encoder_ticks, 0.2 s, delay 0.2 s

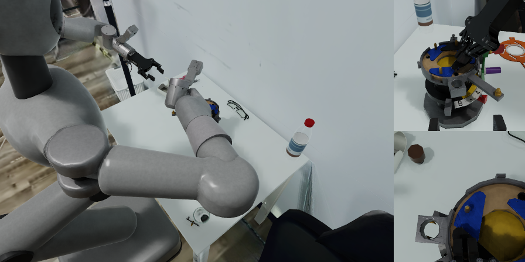R joints 83 42 -96 -116 115 29 -47, 448 -16 184, 53 36 -77, 56 -83 0, 5. L joints -87 80 113 -101 -71 -14 -46, 397 169 247, 28 -91 -31, -96 -29 0, 50. Camera 21 -565 878, 39 49 -78, 78 -63 0
2995,2527,951,730,3360,2380,1513,5,1053,2955,3335,894,1244,1894,1530,50

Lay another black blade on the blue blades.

2987,2529,944,727,3342,2370,1517,0,1053,2955,3335,894,1244,1894,1530,50
